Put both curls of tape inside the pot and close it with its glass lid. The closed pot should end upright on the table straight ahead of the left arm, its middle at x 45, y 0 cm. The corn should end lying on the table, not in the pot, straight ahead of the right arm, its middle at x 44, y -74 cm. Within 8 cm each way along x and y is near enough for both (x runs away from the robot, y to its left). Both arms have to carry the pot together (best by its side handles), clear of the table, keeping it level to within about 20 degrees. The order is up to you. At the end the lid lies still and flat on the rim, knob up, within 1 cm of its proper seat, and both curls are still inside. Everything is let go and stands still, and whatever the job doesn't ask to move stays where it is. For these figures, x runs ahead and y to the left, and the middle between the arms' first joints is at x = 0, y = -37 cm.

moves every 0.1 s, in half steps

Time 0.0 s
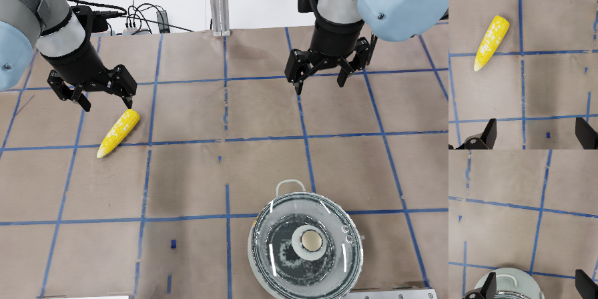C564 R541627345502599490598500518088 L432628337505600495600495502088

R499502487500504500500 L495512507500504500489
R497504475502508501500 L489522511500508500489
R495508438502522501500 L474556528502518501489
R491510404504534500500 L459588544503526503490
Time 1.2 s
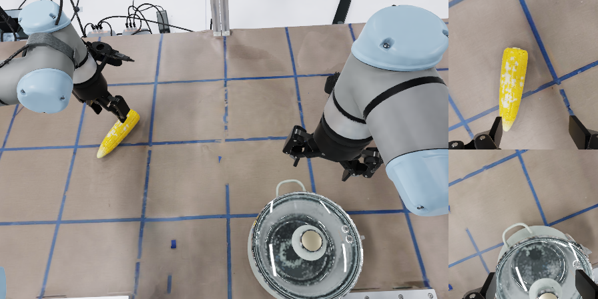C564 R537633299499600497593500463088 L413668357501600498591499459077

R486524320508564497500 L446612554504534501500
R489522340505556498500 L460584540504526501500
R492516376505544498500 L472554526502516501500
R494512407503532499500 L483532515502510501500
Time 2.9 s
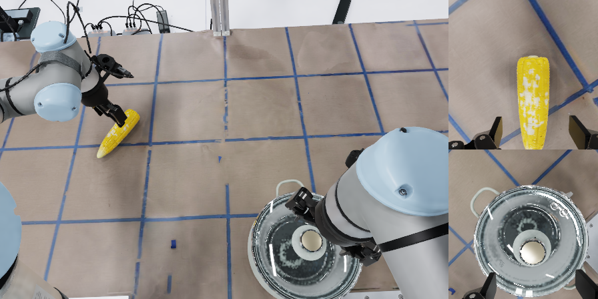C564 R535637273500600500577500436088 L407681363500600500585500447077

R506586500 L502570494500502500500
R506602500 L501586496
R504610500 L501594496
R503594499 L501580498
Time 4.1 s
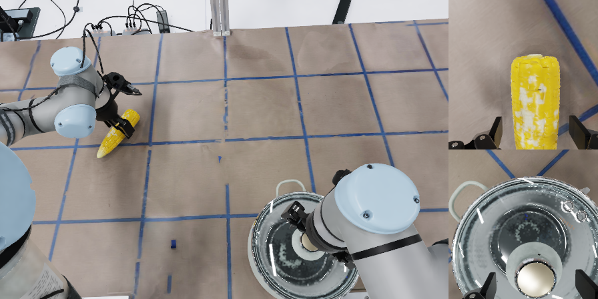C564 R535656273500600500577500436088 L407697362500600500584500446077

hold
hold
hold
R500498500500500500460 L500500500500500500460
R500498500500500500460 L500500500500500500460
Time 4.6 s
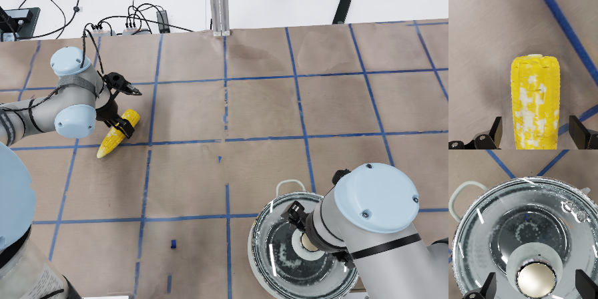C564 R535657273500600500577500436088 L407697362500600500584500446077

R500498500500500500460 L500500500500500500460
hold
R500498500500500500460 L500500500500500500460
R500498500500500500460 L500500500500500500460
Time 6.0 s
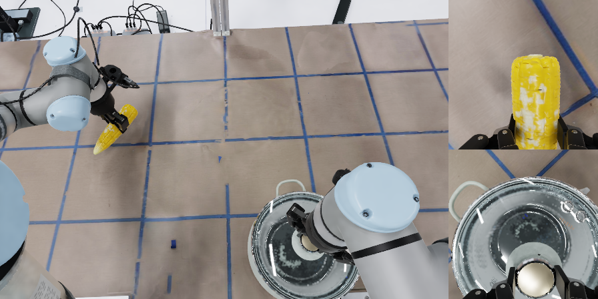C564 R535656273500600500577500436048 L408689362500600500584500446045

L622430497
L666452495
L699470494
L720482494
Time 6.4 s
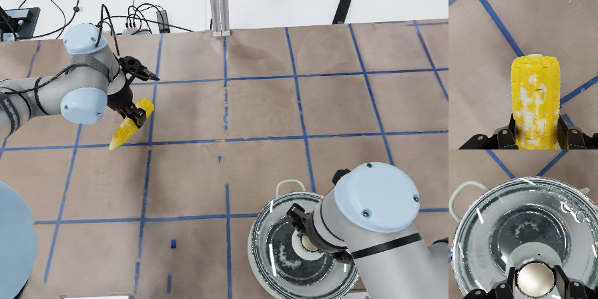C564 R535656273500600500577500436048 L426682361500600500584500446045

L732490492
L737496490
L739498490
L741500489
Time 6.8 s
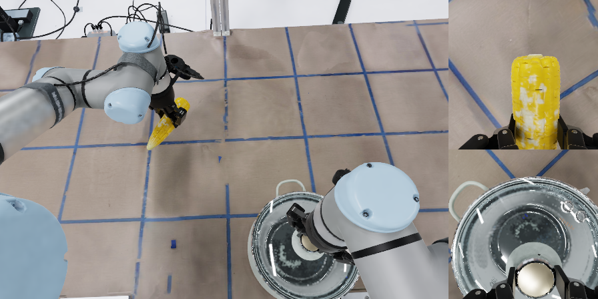C564 R535656273500600500577500436048 L454681361500600500584500446045

L741500489
L741500489
L742500487
L742500487
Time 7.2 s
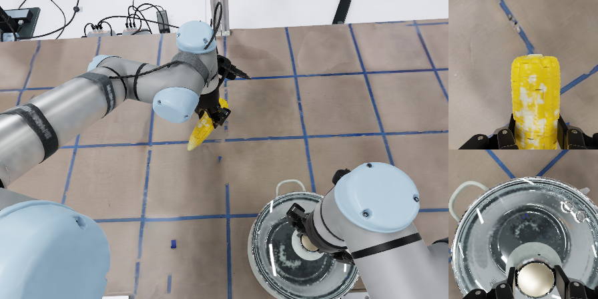C564 R535656273500600500577500436048 L482681360500600500584500446045

L742500483
L743500479
L741500469
L741500463
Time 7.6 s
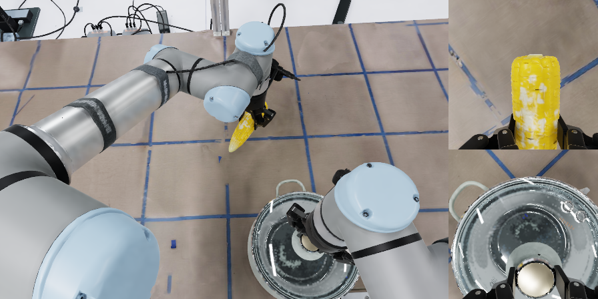C564 R535656273500600500577500436048 L511681357500600500584500446045

L738502453
L736502444
L733502434
L730502426
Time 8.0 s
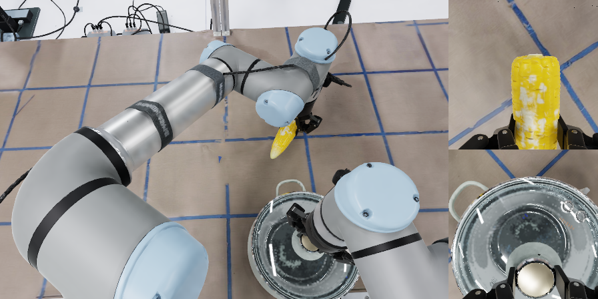C564 R535656273500600500577500436048 L539681352500600500584500446045

L728504419
L726504416
L706514421
L687524426
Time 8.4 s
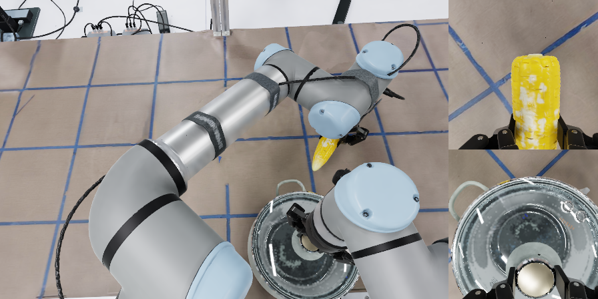C564 R535656273500600500577500436048 L566682343500600500584500446045

L640548442
L599568458
L561576473
L535578484
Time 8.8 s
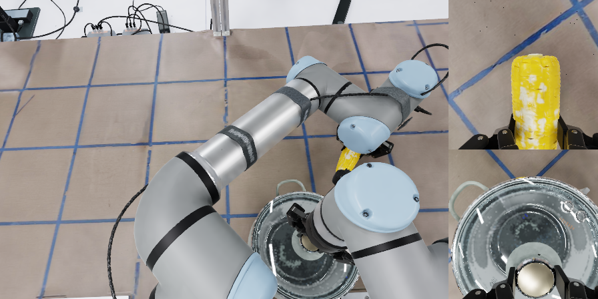C564 R535656273500600500577500436048 L579689337500600500584500446045

L518566492
L510556496
L505540498
L503526497
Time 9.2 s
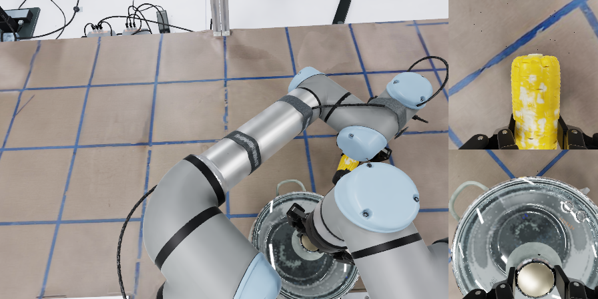C564 R535656273500600500577500436048 L581695336500600500584500446045

L501516498
L501508498
L501506498
hold
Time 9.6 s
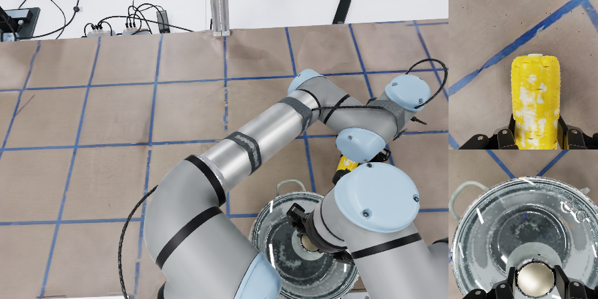C564 R535656273500600500577500436048 L581697336500600500584500446045

hold
hold
hold
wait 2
L500498500500500500533
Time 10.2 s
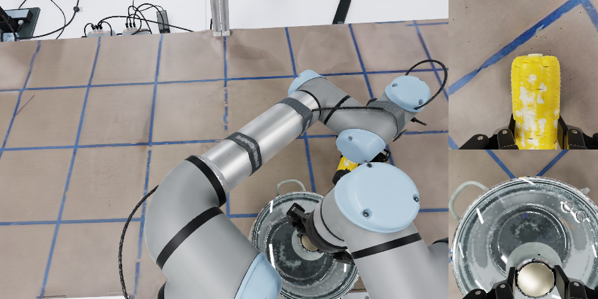C564 R535656273500600500577500436048 L581697336500600500584500446045

L500496500500500500533
L500496500500500500533
L500496500500500500533
L500480500500500500525
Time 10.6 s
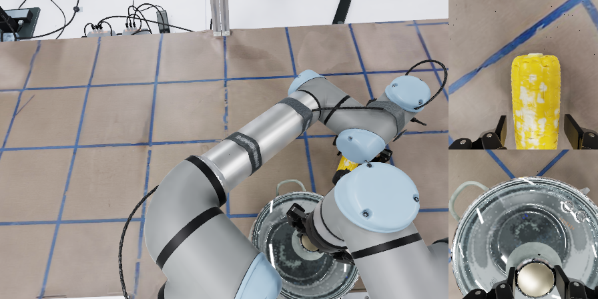C564 R535656273500600500577500436048 L581697336499600500584500446073

L502464501500500500509
L501424503
L501386503
L486376503501498498500
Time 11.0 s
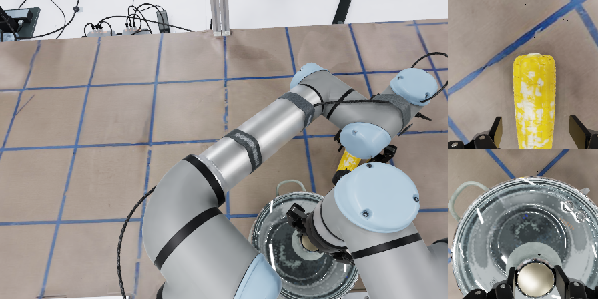C564 R535656273500600500577500436048 L581690336499600500584500446077

L472374506
L431402511501490498500
L393430515501486498500
L348462519500480500500
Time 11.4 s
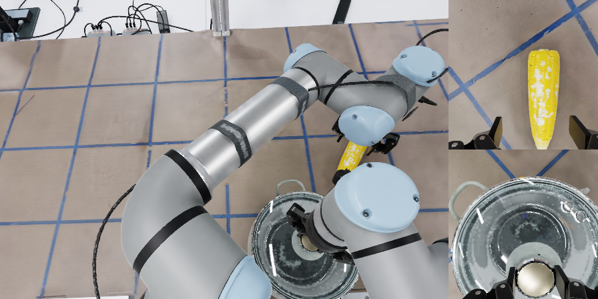C564 R535656273500600500577500436048 L574678337500600500586500449077

L314480522500474500500
L289492525500472500500
L274498526500470500500
L267502516500468500500
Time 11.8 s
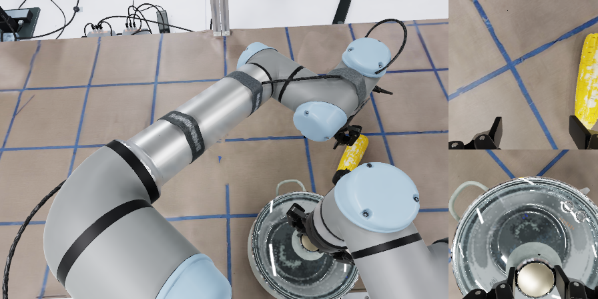C564 R535656273500600500577500436048 L551676340500600500591500459077

L263504506500468500500
R500486500 L264506481500468500460
R500474500 L266508460501468498460
R500446500 L277510428501468498460
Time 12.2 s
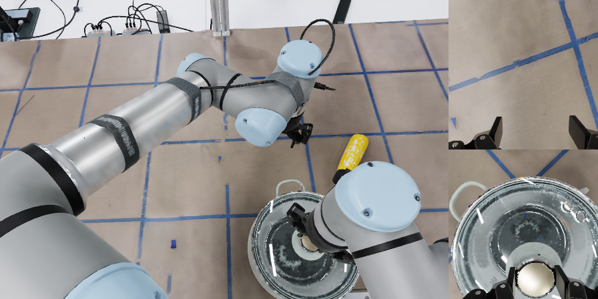C564 R535655273500600500577500436048 L523677339499600500596500471069

R501422503 L287512404501470498490
R504418521 L302514375500472500467
R508422540 L317514355500474500481
R518442585 L328516338500474500491
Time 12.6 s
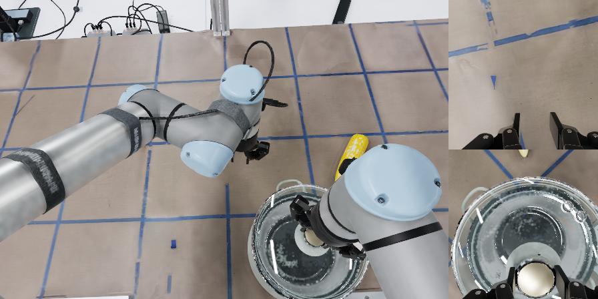C564 R536646275500600500577500436048 L498678326500600500598500483033

R525462624 L335516330500476500491
R534480662 L340518324500476500500
R539490688 L341518322500476500500
R541496704 L345518322500476500500
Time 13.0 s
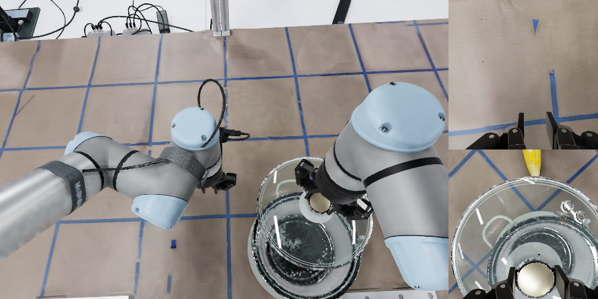C564 R539643292500600500577500436048 L479680305500600499600500493028

R544498714 L347518322500476500500
R544500718 L362518339501478498500
R546500719 L377516356501480498500
R545502716 L405514388501486498500
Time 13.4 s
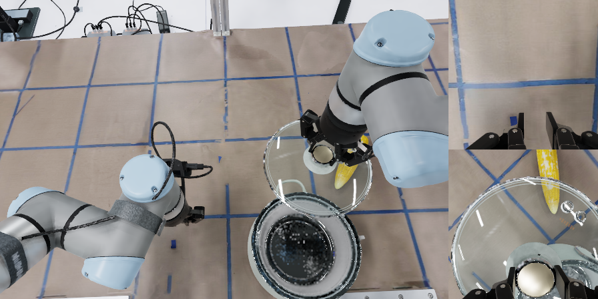C564 R544642318500600500577500436048 L461682286500600500600500502028

R544502712 L428510415500490500500
R540502691 L455508445500494500500
R535502669 L472506467
R530502630 L486504481
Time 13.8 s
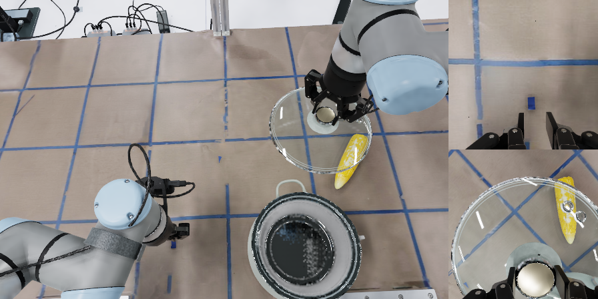C564 R548642341500600500577500436048 L455682278500600500600500505028

R523502598 L493502491
R516500562 L496502494
R509500536
R505500519
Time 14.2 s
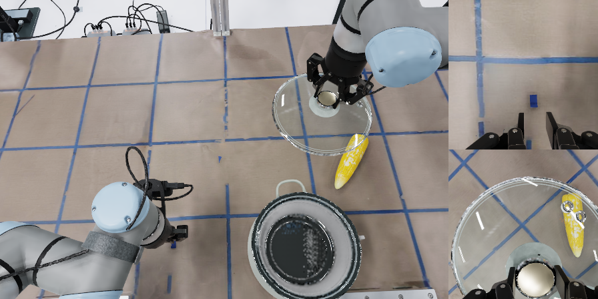C564 R550642350500600500577500436048 L454683277500600500600500506028

R503500510
R502500505
hold
hold
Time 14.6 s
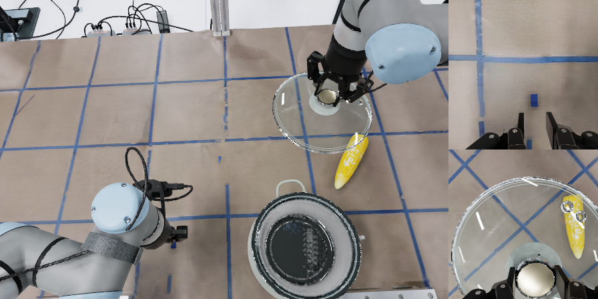C564 R551642351500600500577500436048 L454683277500600500600500506028

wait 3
L502510501500498500500
L504522501500496500500
L506552500500492500500
L509580499500488500500
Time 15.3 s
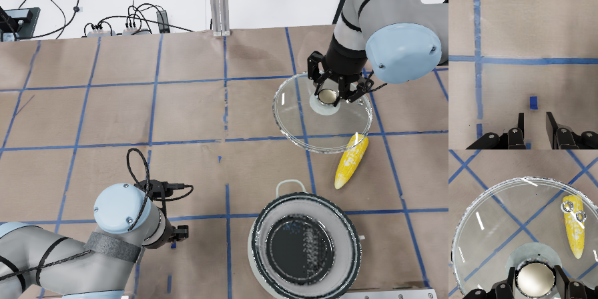C564 R551642351500600500577500436048 L455685277500600500600500507028

L507588499500490500500
L505590498500492500500
L503572497
L501554498
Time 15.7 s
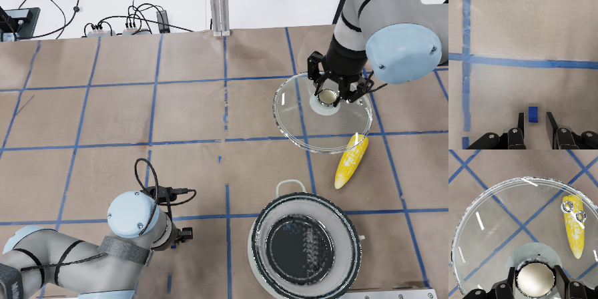C564 R551642351500600500577500436048 L455695278500600500599500511028

L501536498
L501520498
L501512498
L499506497
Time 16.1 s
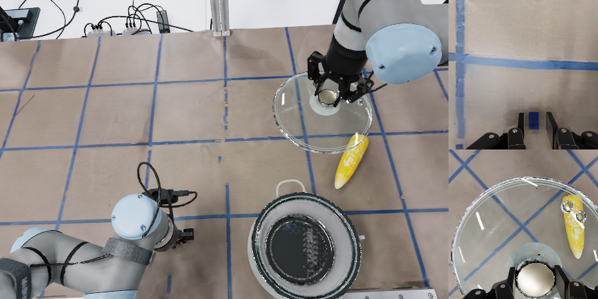C564 R551642351500600500577500436048 L455699278500600500599500511028

L499504497
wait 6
L500502500
L500504500
L502504501
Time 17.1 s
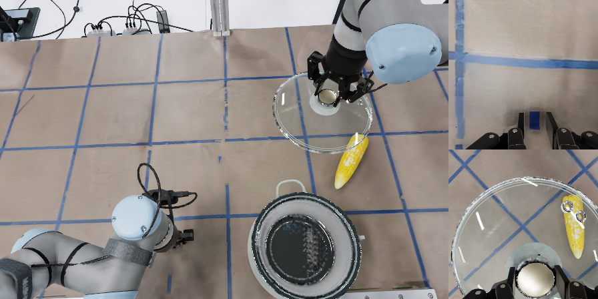C564 R551642351500600500577500436048 L455699277500600500599500511028

L502506501
L502506501
L500506500
L500506500
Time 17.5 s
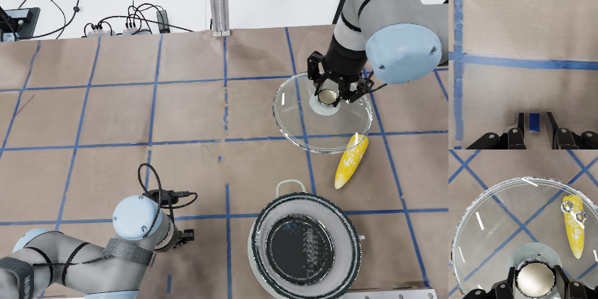C564 R551642351500600500577500436048 L455700277500600500599500511028

L500506500
L500506500
L500506500
L500500500
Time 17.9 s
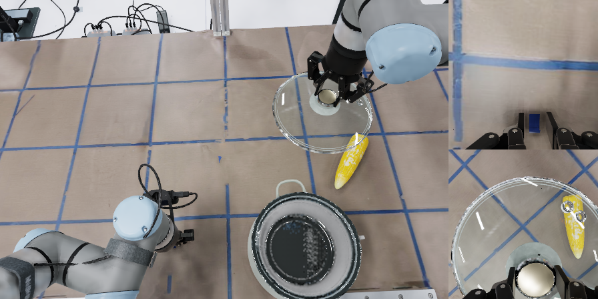C564 R551642351500600500577500436048 L455700277500600500599500511028

hold
L500498500
L501496498
hold
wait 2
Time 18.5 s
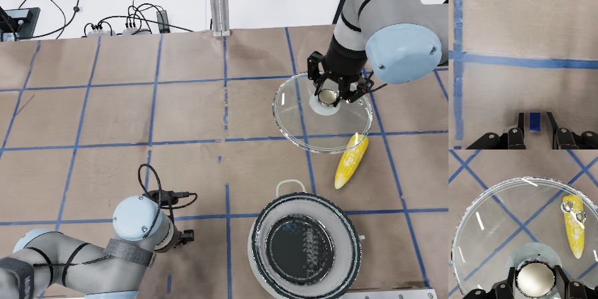C564 R551642351500600500577500436048 L455700277500600500599500511028

L501496503500500500472
L501496503500500500472
L499496502500500500472
hold
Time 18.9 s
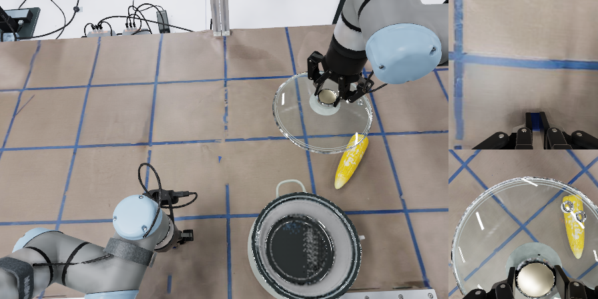C564 R551642351500600500577500436048 L455700277500600500599500511012

L500500500500500500487
L500500500500500500489
L500500500500500500489
L500500500500500500489
L500486500
L500472500
L511440500
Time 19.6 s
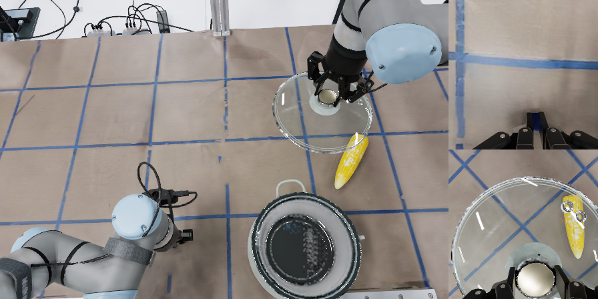C564 R551642351500600500577500436048 L455698277500600500599500511011

L522414500
L561388499
L598370498
L631360496
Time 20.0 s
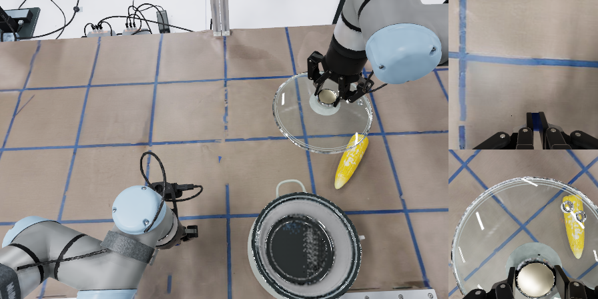C564 R551642351500600500577500436048 L461686278500600500599500511011

L654354497
L670358495
L681362495
L694382494
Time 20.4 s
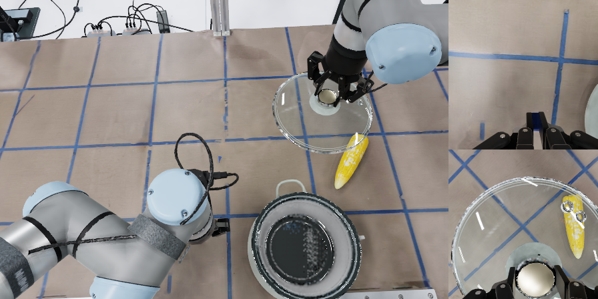C564 R551642351500600500577500436048 L481669278500600500599500511011

L704400496
L715428496
L722452494
L724480495
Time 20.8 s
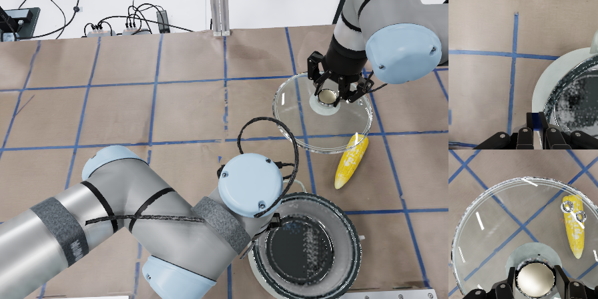C564 R551642351500600500577500436048 L506659278500600500599500511011

L724500495
L698530495
L672556496
L627592495
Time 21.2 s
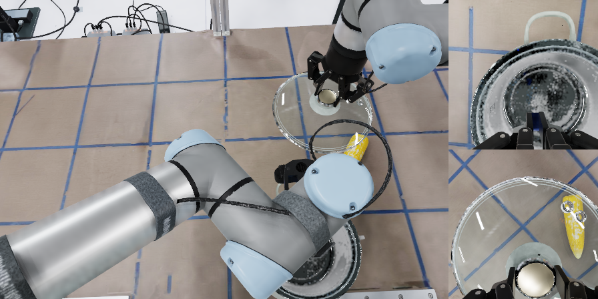C564 R551642351500600500577500436048 L530661277500600500599500511011

L591622498
L559634498
L535638499
L518616499
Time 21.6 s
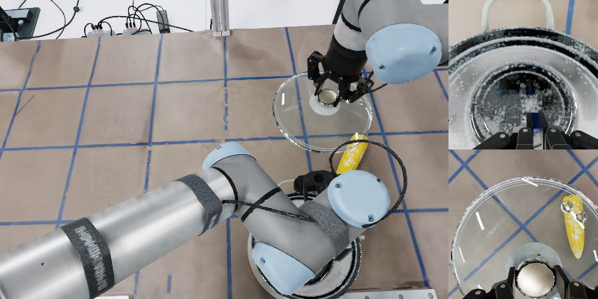C564 R551642351500600500577500436048 L539676278500600500599500511011

L508596497
L503564497
L501540498
L501524498
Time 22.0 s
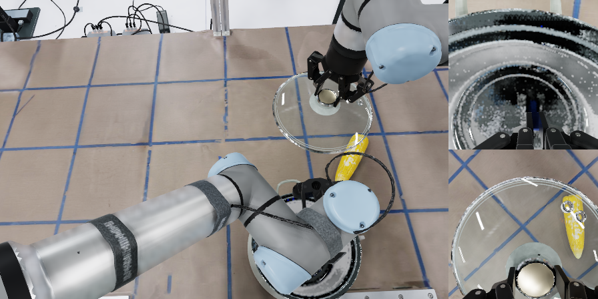C564 R551642351500600500577500436048 L540684277500600500599500511011

L498514499
L498508499
L498504499
hold
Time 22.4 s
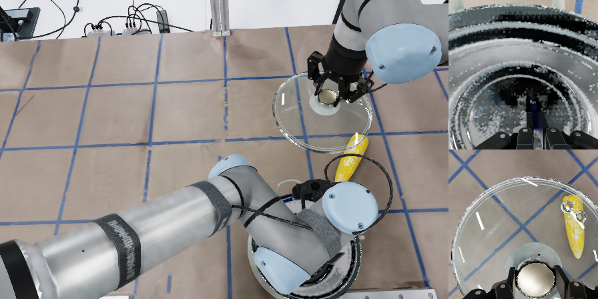C564 R551642351500600500577500436048 L540686277500600500599500511011

hold
hold
hold
L500498500502500501514
L500498500502500501511
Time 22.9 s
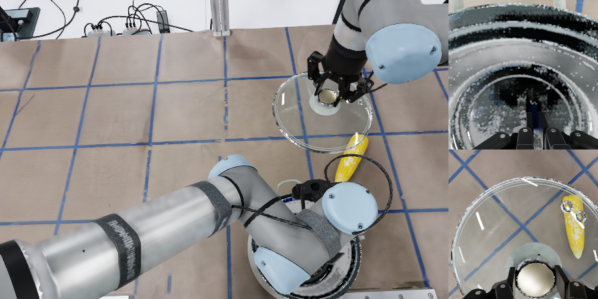C564 R551642351500600500577500436048 L540686277500600500599500511011

L500496500502500501511
L501496498500500500511
L499482502
L499466504
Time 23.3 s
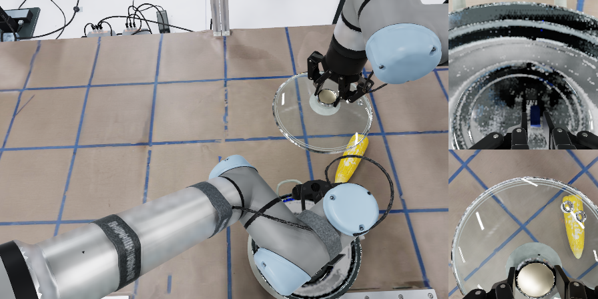C564 R551642351500600500577500436048 L540685277499600500599501511022

L494422510
L489382517
L473358535
L459346548
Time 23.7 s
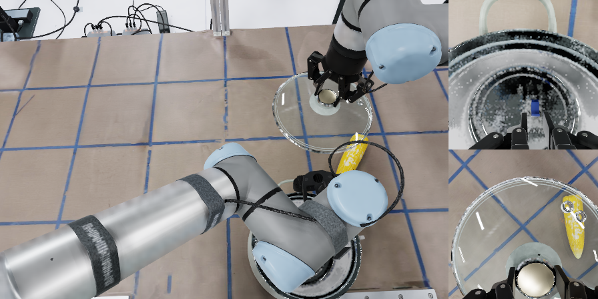C564 R551642351500600500577500436048 L538674279499600500599501511022

L433368576501506498500
L411394602501510498500
L385432631500514500500
L368464652500516500500
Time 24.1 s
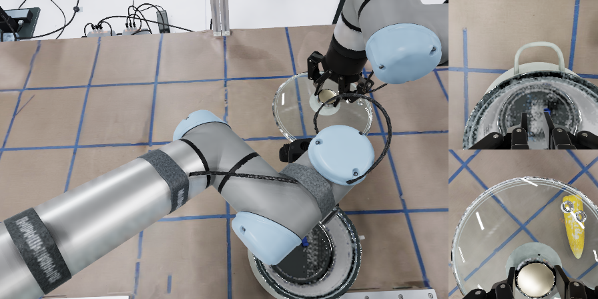C564 R551642351500600500577500436048 L528660290500600500600500508022

L356498664500518500500
L351526668500518500500
L351556668500518500500
L354578665500518500500
